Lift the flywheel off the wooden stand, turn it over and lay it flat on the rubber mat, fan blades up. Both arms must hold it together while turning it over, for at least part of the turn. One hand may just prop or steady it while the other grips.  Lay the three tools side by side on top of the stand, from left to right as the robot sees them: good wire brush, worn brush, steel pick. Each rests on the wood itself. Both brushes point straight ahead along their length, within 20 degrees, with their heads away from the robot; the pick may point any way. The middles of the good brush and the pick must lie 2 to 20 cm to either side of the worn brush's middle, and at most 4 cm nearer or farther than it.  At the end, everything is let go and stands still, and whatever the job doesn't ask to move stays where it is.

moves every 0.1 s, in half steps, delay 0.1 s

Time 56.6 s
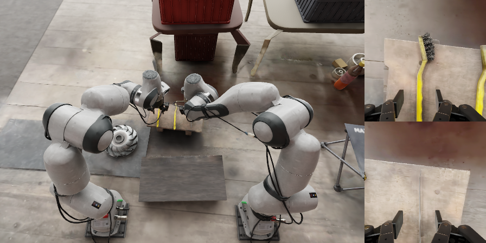C563 R511778403500600500600500498058e582650327 L462776408500600500600500499057e419643319

R511432483498500500526 L487434487500500500528
R518426477498500500516 L480428479498500500519
R528424466498500500507 L472426468498500500510
R533424460 L467424464
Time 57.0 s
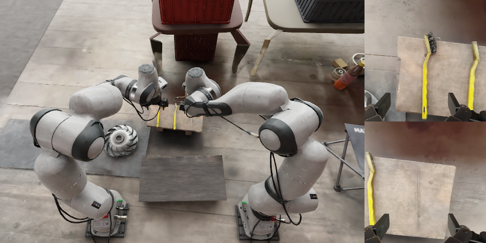C563 R514764400500600500600500498089e583643319 L459763406500600500600500499089e414638311

R535436459 L465436464
R530444466 L468444468
R518464475 L478464477
R513476483 L487476485
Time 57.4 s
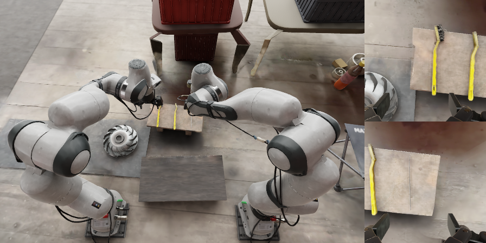C563 R520751393500600500600500498089e584636305 L453749399500600500600500499090e409633300

R507492491 L494492494
R504498496
hold
hold
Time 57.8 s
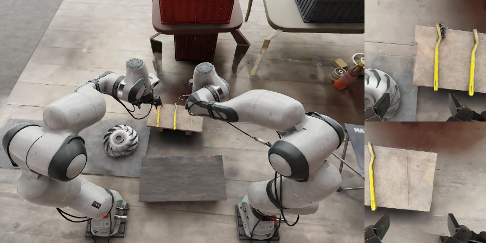C563 R521749392500600500600500498089e584635301 L452747398500600500600500499090e407633297

hold
hold
hold
hold
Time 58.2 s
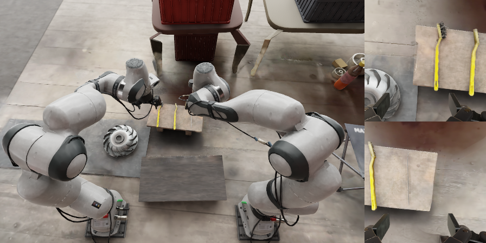C563 R521749392500600500600500498089e584635301 L452747398500600500600500499090e407633297

hold
hold
hold
hold
